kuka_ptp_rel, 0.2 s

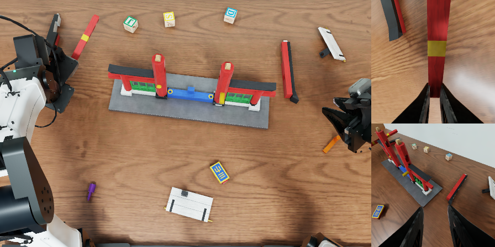R joints -32 73 53 -42 -57 -57, 307 -277 219, 67 56 -49, 64 -77 1, 34. L joints 12 104 69 -35 -5 38, 389 358 81, 32 18 -93, -36 -89 -30, 15. Camera 31 37 885, 33 -1 -94, 1 -100 1

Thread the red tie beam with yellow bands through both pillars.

R: GRIP(34.9)
L: PTP_REL {A1 -0.16, A2 -4.02, A3 -5.31, A4 8.33, A5 -0.35, A6 5.34}
L: GRIP(0.0)
